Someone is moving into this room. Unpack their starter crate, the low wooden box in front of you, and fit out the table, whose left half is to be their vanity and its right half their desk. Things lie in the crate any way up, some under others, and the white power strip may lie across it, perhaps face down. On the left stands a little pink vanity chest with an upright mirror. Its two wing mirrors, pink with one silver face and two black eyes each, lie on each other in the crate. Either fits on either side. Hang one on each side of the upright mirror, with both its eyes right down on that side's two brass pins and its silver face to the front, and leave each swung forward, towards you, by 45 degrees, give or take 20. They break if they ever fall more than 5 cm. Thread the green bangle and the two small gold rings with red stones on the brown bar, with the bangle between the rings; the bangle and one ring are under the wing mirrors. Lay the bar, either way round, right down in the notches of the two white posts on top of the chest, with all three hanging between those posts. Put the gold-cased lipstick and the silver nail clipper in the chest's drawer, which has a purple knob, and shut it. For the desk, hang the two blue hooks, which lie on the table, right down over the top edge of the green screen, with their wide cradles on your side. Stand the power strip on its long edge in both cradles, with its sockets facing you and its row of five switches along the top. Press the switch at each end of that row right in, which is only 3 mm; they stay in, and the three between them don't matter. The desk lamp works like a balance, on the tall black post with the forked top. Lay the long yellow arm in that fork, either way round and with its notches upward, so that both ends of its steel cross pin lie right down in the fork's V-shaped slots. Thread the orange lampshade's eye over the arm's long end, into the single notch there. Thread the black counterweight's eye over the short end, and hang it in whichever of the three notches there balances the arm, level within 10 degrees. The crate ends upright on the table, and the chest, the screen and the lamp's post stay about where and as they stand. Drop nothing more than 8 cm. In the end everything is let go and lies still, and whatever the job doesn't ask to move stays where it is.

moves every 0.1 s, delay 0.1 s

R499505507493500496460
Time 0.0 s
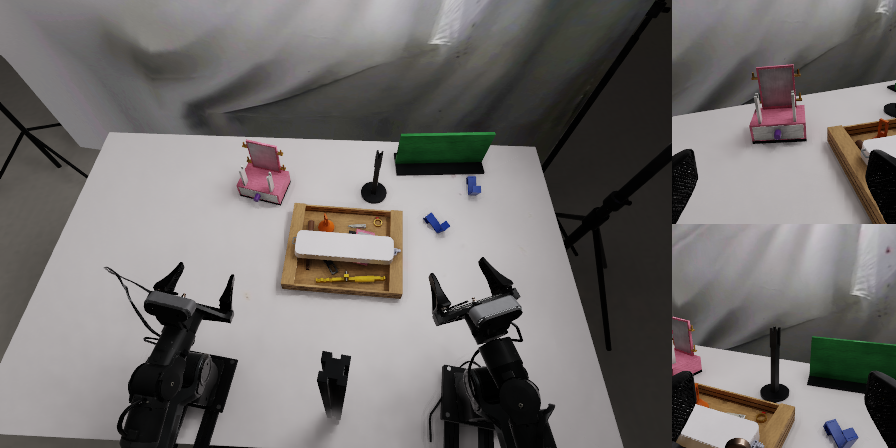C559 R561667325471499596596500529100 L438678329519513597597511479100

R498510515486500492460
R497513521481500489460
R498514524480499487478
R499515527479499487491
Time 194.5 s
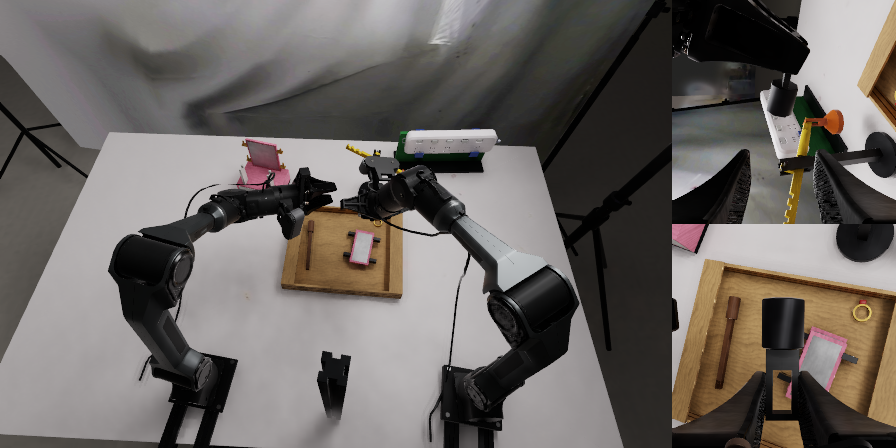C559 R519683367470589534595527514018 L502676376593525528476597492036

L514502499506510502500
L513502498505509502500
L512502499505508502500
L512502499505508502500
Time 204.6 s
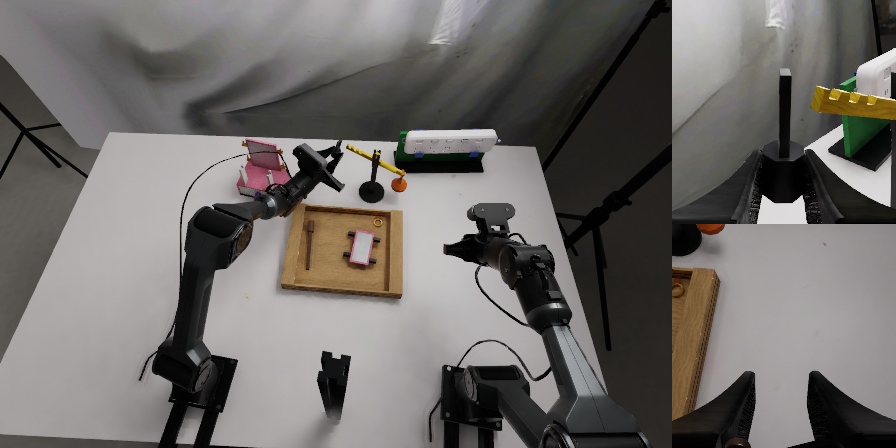C559 R576680346499581559600501500030 L505694422563506578576518438022

L505502502
L503501502
L502500502
L502500502
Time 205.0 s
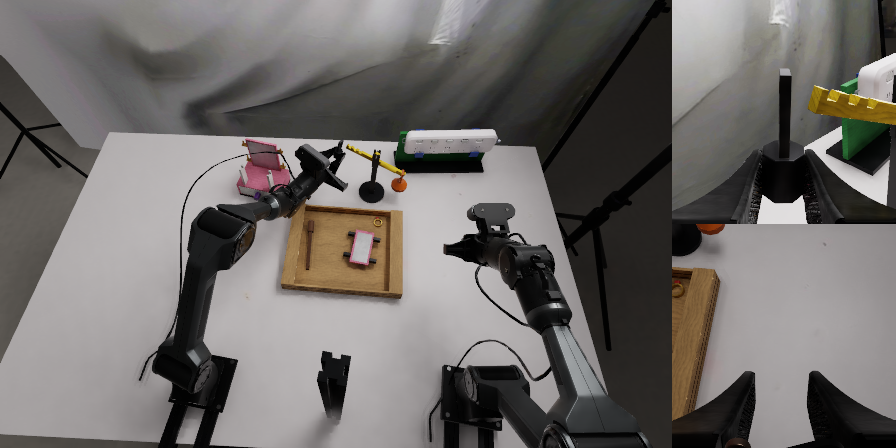C559 R576680346499581559600501500030 L506694422561506579577515439022

L502500501
hold
hold
hold
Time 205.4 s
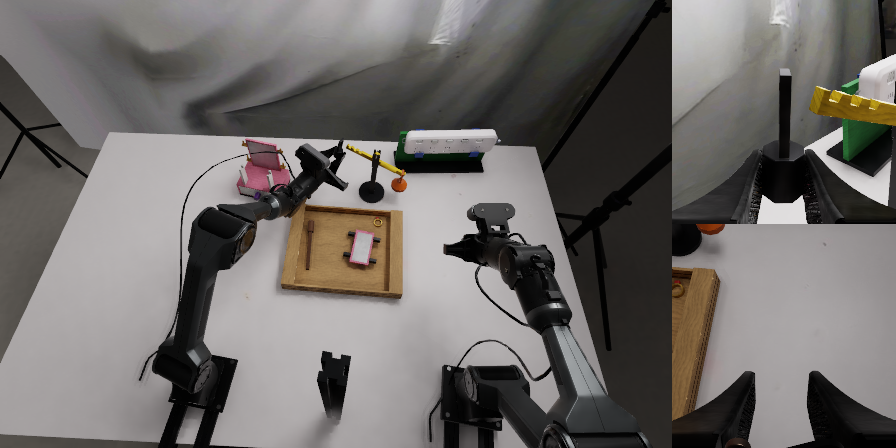C559 R576680346499581559600501500030 L506694423561506579578515439022

hold
L504500500500502501490
L507500500499502502490
L508501500499502502490
L508502499
L507503499
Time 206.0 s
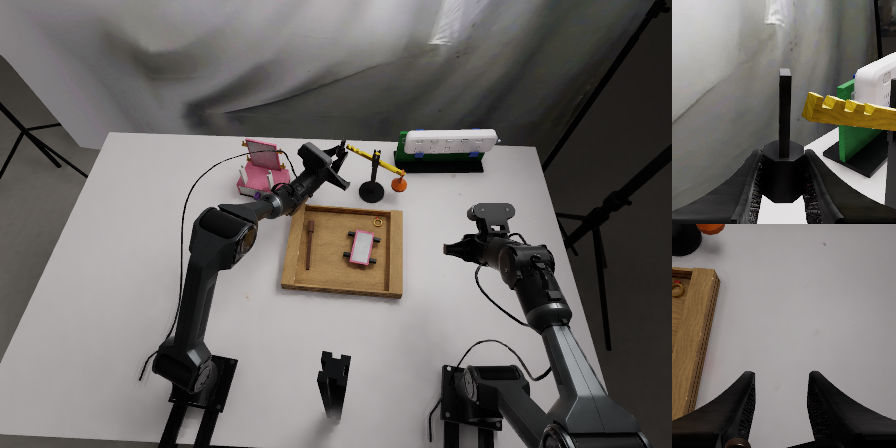C559 R576680346499581559600501500030 L508694423562507578576515437022

L504503499
L502502499
L500501500
hold
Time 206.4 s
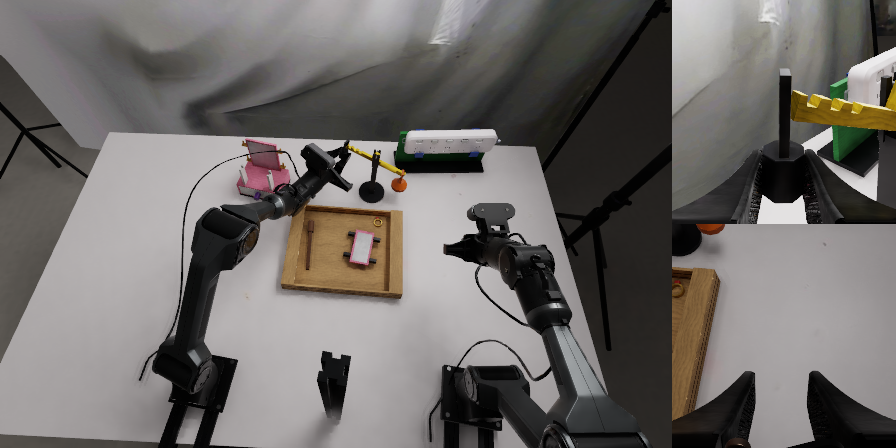C559 R576680346499581559600501500030 L510695423563507577576515436022

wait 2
L498500501
L497500501
L497500499
L497500498
L497500497
L497500496
L497499496
L498497497
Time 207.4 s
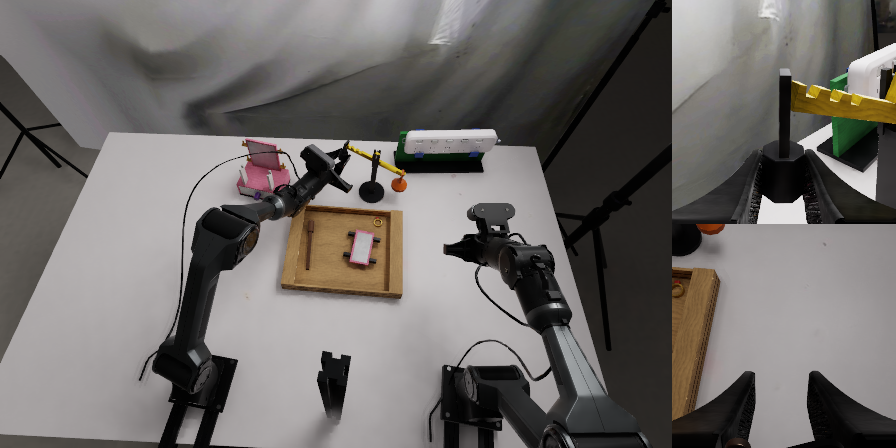C559 R576680346499581559600501500030 L510696422563509577576515437022

L500495497
L502495497
L503496497
L504497497
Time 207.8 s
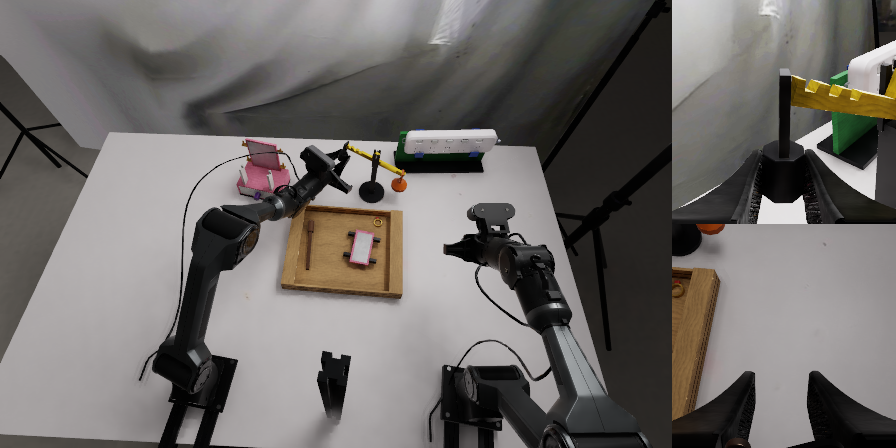C559 R576680346499581559600501500030 L510697422563509578576515437022

L503497497
L503497497
L503497497
L503497497
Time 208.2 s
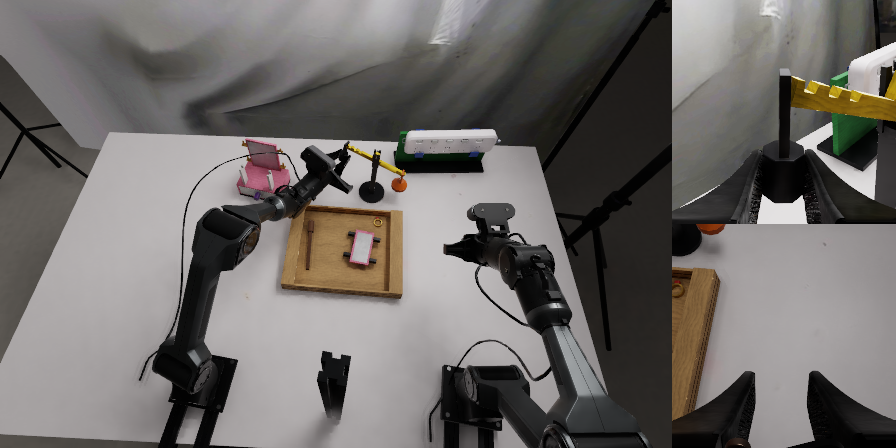C559 R576680346499581559600501500030 L510696422562509578576515437022

L503497497
L502497497
L501498498
hold
hold
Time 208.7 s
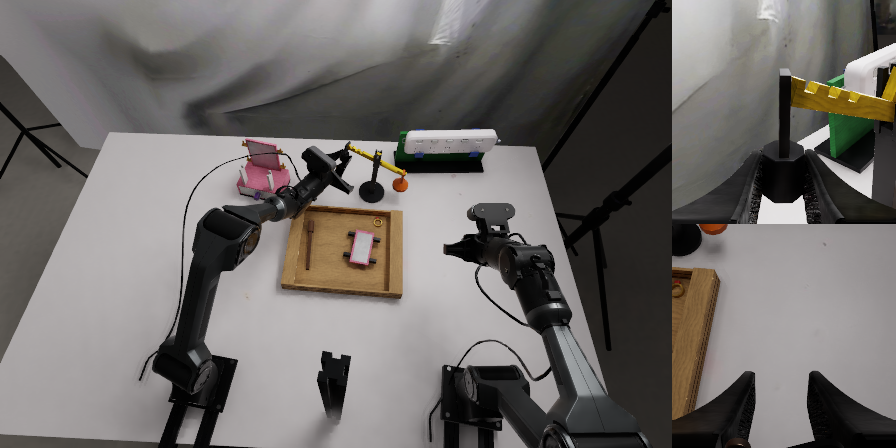C559 R576680346499581559600501500030 L511696421563508577576515437022

hold
L498498500
L496498501
L496498500
L497499500
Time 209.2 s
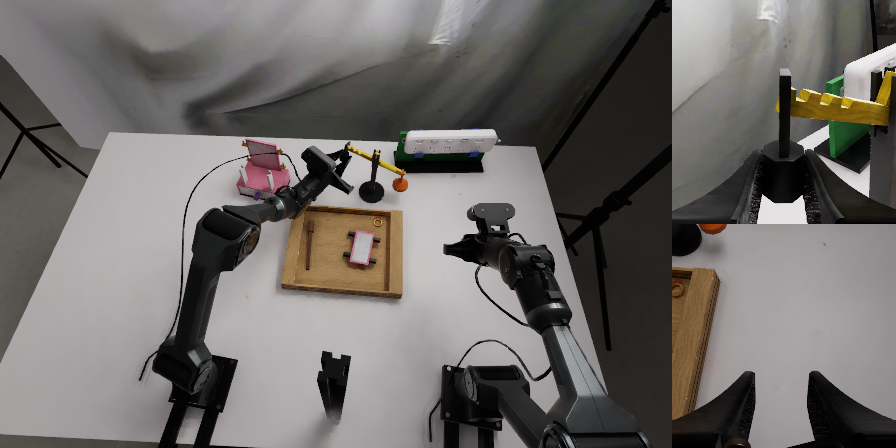C559 R576680346499581559600501500030 L510696421563508577576515437022

L497499499
L496499499
L497499499
L497499501
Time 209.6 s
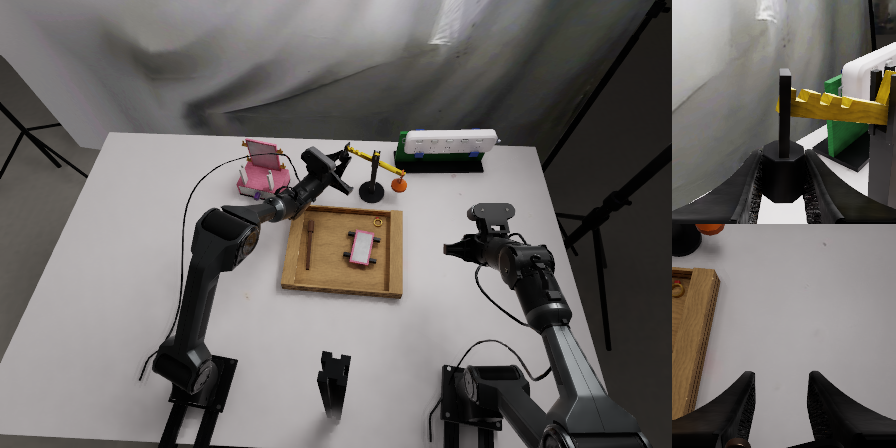C559 R576680346499581559600501500030 L510696420563508577576515436022

L499500501
L500501501
L501501501
L502502501
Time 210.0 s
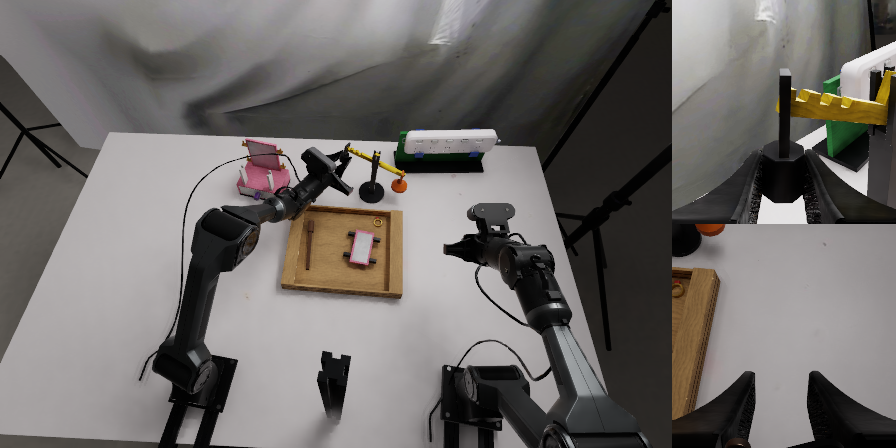C559 R576680346499581559600501500030 L510696420563508577576516436022

L502502501
L502502500
L502502500
L502502500
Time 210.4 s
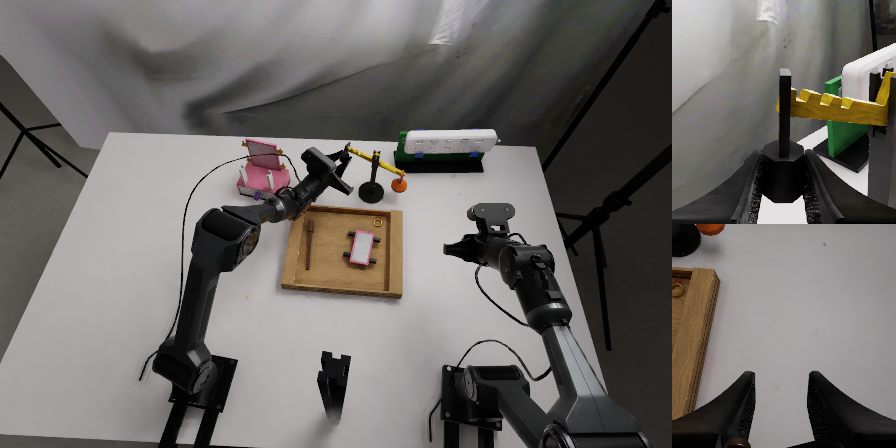C559 R576680346499581559600501500030 L510695420563507578576515437022

L502502500
L502502500
L502502500
L502502501
L501502501
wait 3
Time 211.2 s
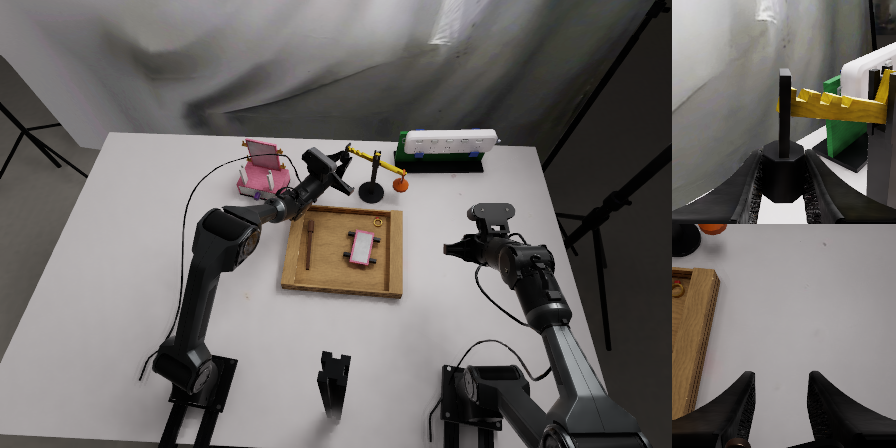C559 R576680346499581559600501500030 L511696420563507577576515437022

hold
L500500500500497500490
L501501500500494500490
L502502500501491500490
L501503500500490500490
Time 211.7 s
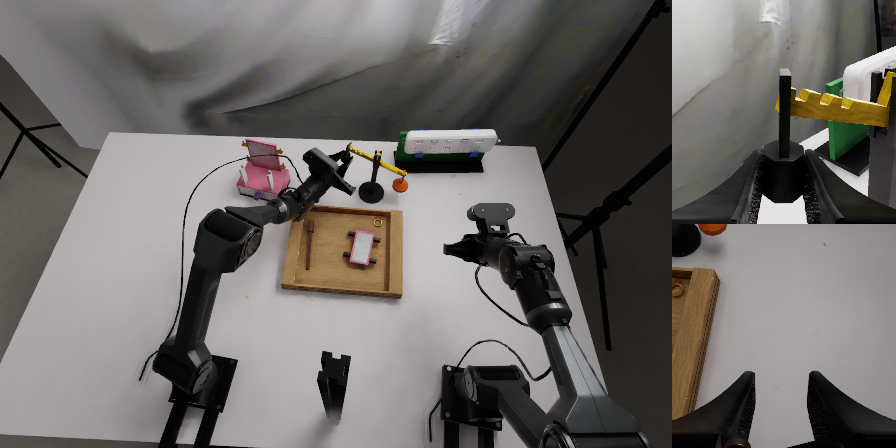C559 R576680346499581559600501500030 L512695420560506580578515440022

L500504500500490500490
L499505500500490500490
L499505500500490500490
L499504500500490500490
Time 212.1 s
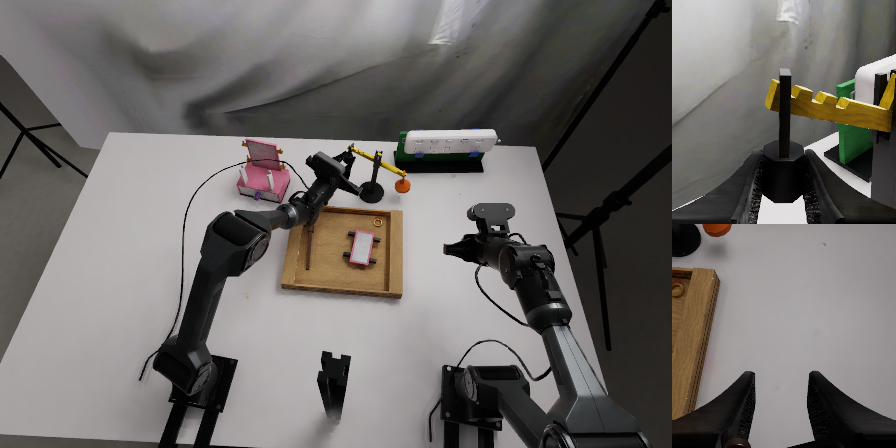C559 R576680346499581559600501500030 L513696420552506585584516448022

L498501501501489500490
L498498502502489499490
L500499502502488499490
L502500502502487499490
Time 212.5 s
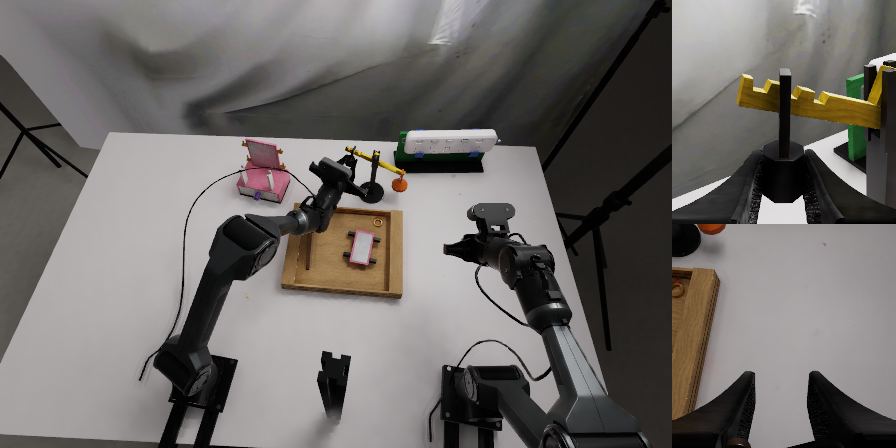C559 R576680346499581559600501500030 L514698419542505590589516457022

L504501501502487499490
L503502501502488499490
L501501501502490500490
L501500501502490500490
